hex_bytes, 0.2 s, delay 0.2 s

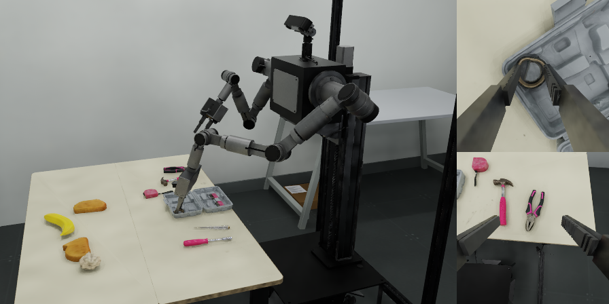R -142 689 2157, -56 79 -24, -40 0 92, 75. L -194 842 1665, -30 95 7, 22 0 98, 28. Camera 872, 0 34 94, 100 0 0

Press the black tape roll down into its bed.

8008008008008008002CE7FB8137BF800800800B10
